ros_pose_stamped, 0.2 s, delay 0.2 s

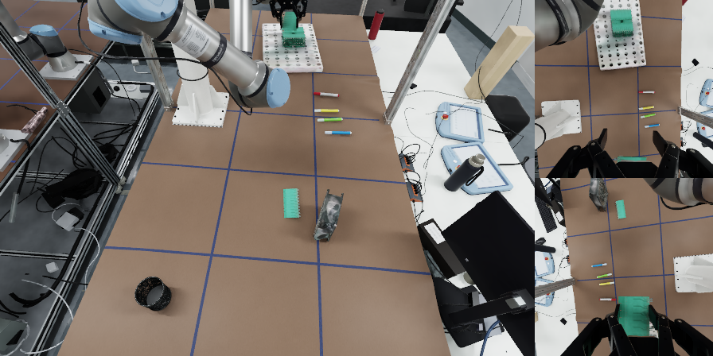R 434 -30 474, 12 4 -99, -99 10 -11, 60. L 439 141 488, 10 -6 -99, 99 -6 11, 88. Camera 419 -1140 1004, -3 57 -82, 100 7 1
right_pose: {position: {x: 0.4345, y: -0.0297, z: 0.4741}, orientation: {x: -0.669, y: 0.741, z: -0.024, w: 0.057}}
right_gripper: {position: 0.0595}
left_pose: {position: {x: 0.4392, y: 0.1414, z: 0.4877}, orientation: {x: 0.729, y: 0.682, z: 0.017, w: 0.057}}
left_gripper: {position: 0.0875}

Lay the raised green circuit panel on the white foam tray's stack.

right_pose: {position: {x: 0.4321, y: 0.0070, z: 0.5060}, orientation: {x: -0.703, y: 0.708, z: -0.025, w: 0.062}}
right_gripper: {position: 0.0258}
left_pose: {position: {x: 0.4326, y: 0.1011, z: 0.5145}, orientation: {x: 0.711, y: 0.700, z: 0.021, w: 0.058}}
left_gripper: {position: 0.0872}
